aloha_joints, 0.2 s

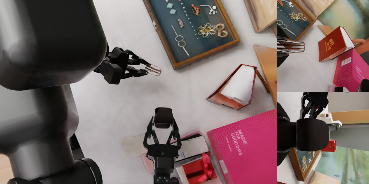R joints 35 -34 7 -104 -16 -20 51, 257 -133 177, 34 92 -21, 94 -35 1, 49. L joints 6 46 -69 -127 10 37 46, 262 52 127, 83 -28 -48, -52 -70 -49, 21. Camera 155 -214 1190, 6 18 -98, 95 -31 0
[0.102, 0.795, -1.202, -2.225, 0.180, 0.638, 0.811, 0.19, 0.609, -0.590, 0.121, -1.810, -0.272, -0.347, 0.897, 0.45]

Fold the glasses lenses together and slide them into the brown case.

[0.026, 0.855, -1.281, -2.277, 0.064, 0.709, 0.744, 0.00, 0.609, -0.590, 0.121, -1.810, -0.272, -0.347, 0.897, 0.04]
